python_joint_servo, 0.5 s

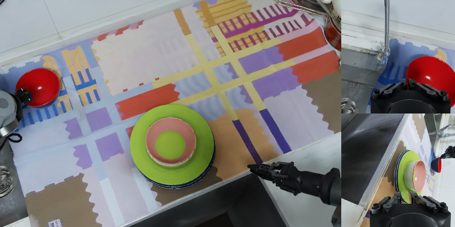R joints -6 -19 -84 123 -39 7 20, 308 -276 109, 65 54 -53, 41 34 85, 20. L joints -11 -59 60 -59 -119 26 -38, 745 207 61, 58 -3 -81, 18 -97 16, 5. Camera 132 12 1004, 39 -16 -90, -39 -92 0
right.servo_j([-0.105, -0.340, -1.471, 2.150, -0.679, 0.127, 0.341])
right.gripper.move(0.020)
left.servo_j([-0.197, -1.030, 1.039, -1.022, -2.084, 0.451, -0.669])
left.gripper.move(0.005)

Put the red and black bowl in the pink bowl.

left.servo_j([-0.213, -1.022, 1.051, -1.037, -2.091, 0.451, -0.673])
left.gripper.move(0.000)
